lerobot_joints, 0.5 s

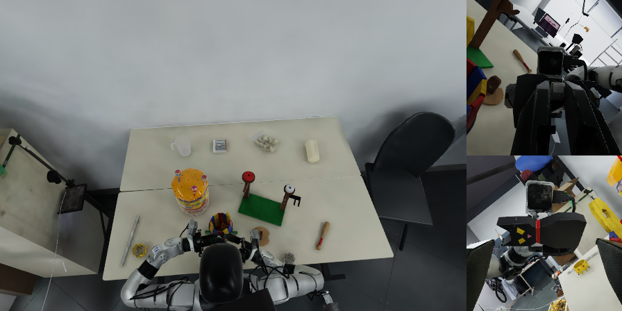R joints -24 -58 67 -27 90 -33 44, 176 -6 173, 30 84 45, 77 6 -63, 81. L joints -16 70 -6 -36 -102 31 -32, 188 23 195, 15 -99 5, -78 -8 62, 10. Camera -106 -13 1159, 57 -3 -82, -5 -100 0
{"right_j1.pos": -24.2, "right_j2.pos": -58.2, "right_j3.pos": 67.1, "right_j4.pos": -26.7, "right_j5.pos": 89.9, "right_j6.pos": -32.7, "right_j7.pos": 43.9, "right_grip.pos": 99, "left_j1.pos": -15.7, "left_j2.pos": 70.3, "left_j3.pos": -6.5, "left_j4.pos": -36.0, "left_j5.pos": -101.7, "left_j6.pos": 30.6, "left_j7.pos": -31.7, "left_grip.pos": 12}

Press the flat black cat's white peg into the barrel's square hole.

{"right_j1.pos": -26.8, "right_j2.pos": -55.8, "right_j3.pos": 67.1, "right_j4.pos": -28.3, "right_j5.pos": 88.7, "right_j6.pos": -31.5, "right_j7.pos": 39.0, "right_grip.pos": 100, "left_j1.pos": -15.6, "left_j2.pos": 70.3, "left_j3.pos": -6.5, "left_j4.pos": -36.0, "left_j5.pos": -101.7, "left_j6.pos": 30.6, "left_j7.pos": -31.7, "left_grip.pos": 0}
